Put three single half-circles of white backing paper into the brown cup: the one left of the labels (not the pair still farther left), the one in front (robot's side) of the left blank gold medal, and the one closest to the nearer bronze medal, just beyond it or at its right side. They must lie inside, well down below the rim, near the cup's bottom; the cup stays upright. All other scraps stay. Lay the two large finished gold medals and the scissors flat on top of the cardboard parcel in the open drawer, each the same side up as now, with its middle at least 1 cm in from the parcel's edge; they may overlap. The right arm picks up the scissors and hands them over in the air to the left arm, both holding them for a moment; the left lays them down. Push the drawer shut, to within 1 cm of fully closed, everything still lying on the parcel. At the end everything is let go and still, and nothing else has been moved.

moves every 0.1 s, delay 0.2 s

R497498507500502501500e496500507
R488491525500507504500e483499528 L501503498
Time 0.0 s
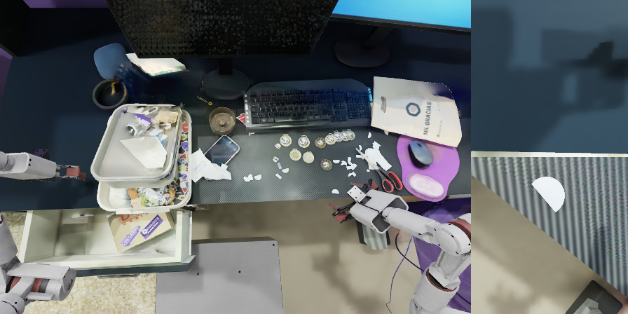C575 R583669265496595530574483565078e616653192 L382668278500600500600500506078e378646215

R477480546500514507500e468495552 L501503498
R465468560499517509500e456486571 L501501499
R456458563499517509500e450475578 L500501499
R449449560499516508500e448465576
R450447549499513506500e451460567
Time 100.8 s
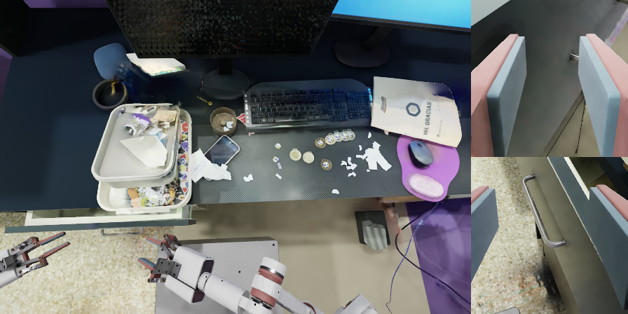C575 R445653231420555524530501596043e569664177 L376682236580536548552500414026e390663162

L501499508
L500500507
L500500506
L500500506
L500500506
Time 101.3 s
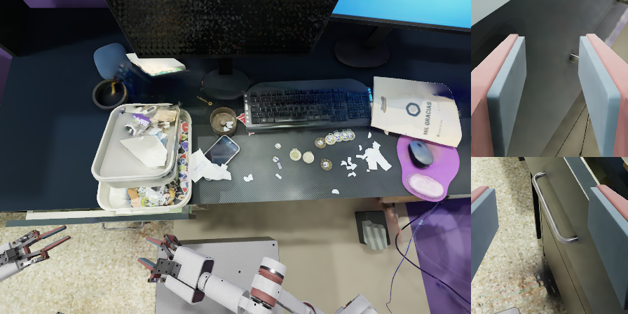C575 R445653231420555524530501596043e569664177 L376682240580536548552500415026e389663164

L500500505
L500500504
L500500504
L500500504e502500507
L500500503e502500506
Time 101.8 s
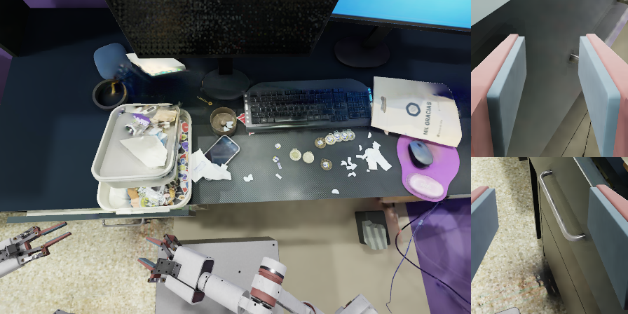C575 R445653231420555524530501596043e569664177 L376682243580536548552500415026e388663166

L500499504
L500499503
L500500503
L500500503
L500500503
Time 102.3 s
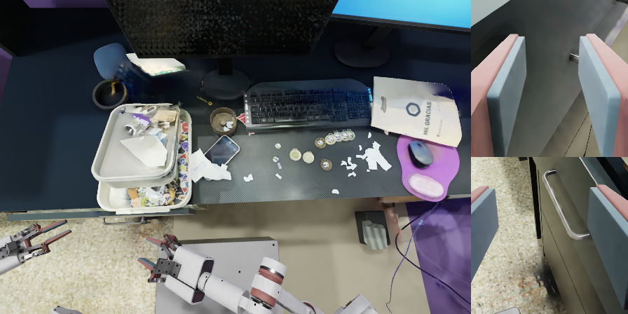C575 R445653231420555524530501596043e569664177 L376682244580536548552500414026e388663168

L500500502
L500500502
L500500503
L500500503
L500500502
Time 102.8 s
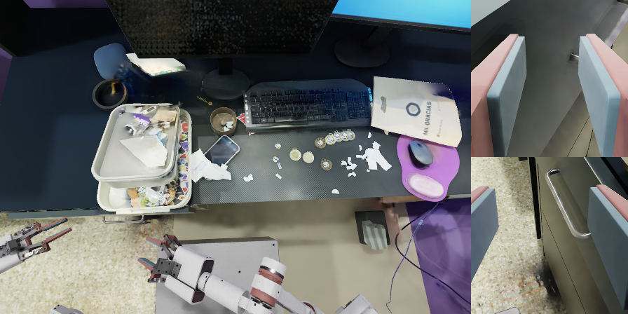C575 R445653231420555524530501596043e569664177 L376682246580536548552500415026e388662169

L500500502
hold
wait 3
L500496496
L500491492
L500489491
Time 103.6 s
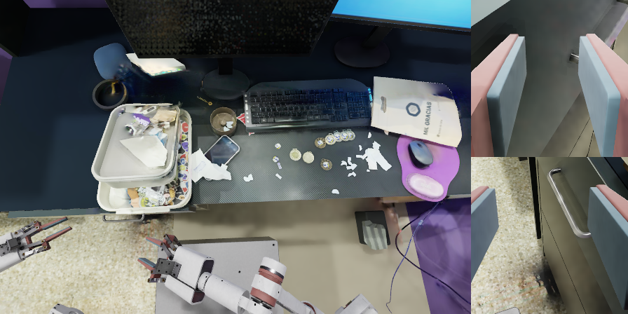C575 R445653231420555524530501596043e569664177 L376681246580536548552499414026e388662169

L500490491
L500490491
L500490490
L499491491
L499496495
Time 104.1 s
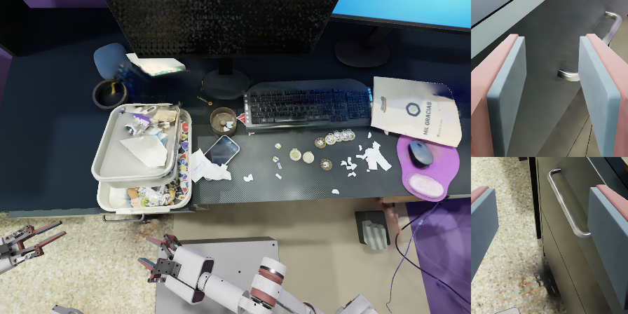C575 R445653231420555524530501596043e569664177 L376675242580536548552500414026e388662169

hold
hold
hold
hold
hold
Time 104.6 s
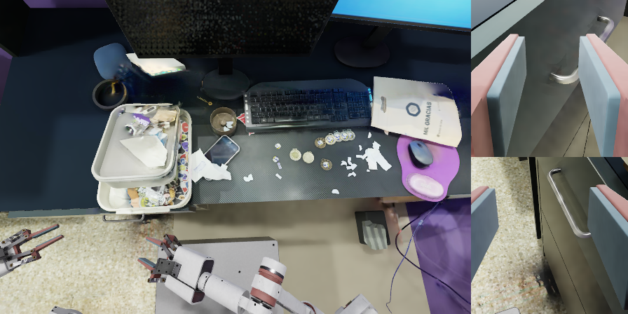C575 R445653231420555524530501596043e569664177 L376674241580536548552500414026e389663168

hold
hold
hold
hold
hold
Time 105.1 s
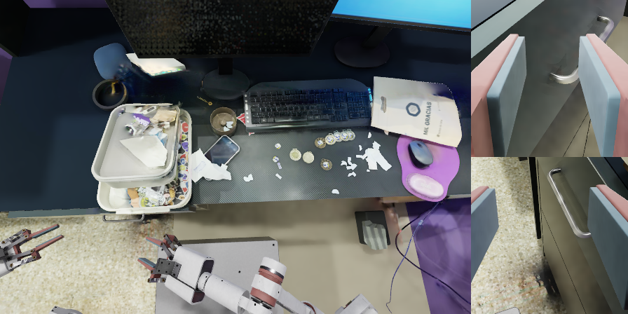C575 R445653231420555524530501596043e569664177 L376674241580536548552500414026e389663168

hold
hold
hold
hold
hold
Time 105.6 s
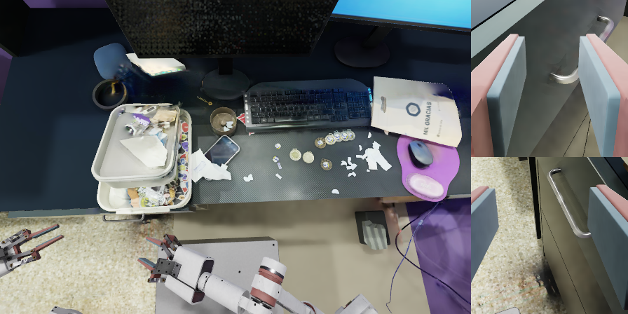C575 R445653231420555524530501596043e569664177 L376674241580536548552500414026e389663168

done
